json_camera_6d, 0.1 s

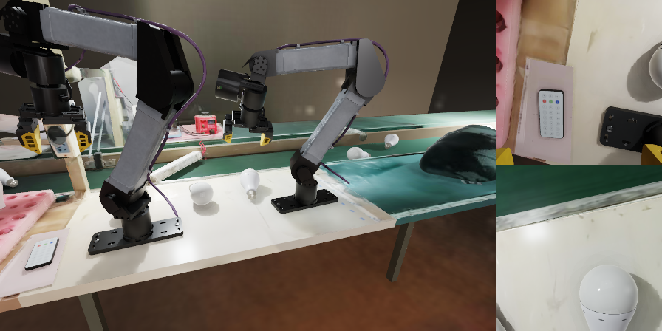R -7 -79 742, -15 62 77, 99 6 14, 92. L -414 -40 523, -18 87 45, 86 -8 51, 64. Camera 366, 0 -93 -37
{"right": {"position": [-0.007, -0.079, 0.742], "rotation": [-0.043, -0.780, 0.624, 0.988, 0.057, 0.140], "gripper": 0.092}, "left": {"position": [-0.414, -0.040, 0.523], "rotation": [-0.485, -0.478, 0.732, 0.855, -0.083, 0.512], "gripper": 0.064}}

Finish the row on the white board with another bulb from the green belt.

{"right": {"position": [0.008, -0.079, 0.748], "rotation": [-0.104, -0.789, 0.606, 0.993, -0.048, 0.109], "gripper": 0.093}, "left": {"position": [-0.413, -0.041, 0.523], "rotation": [-0.484, -0.479, 0.732, 0.855, -0.082, 0.512], "gripper": 0.064}}
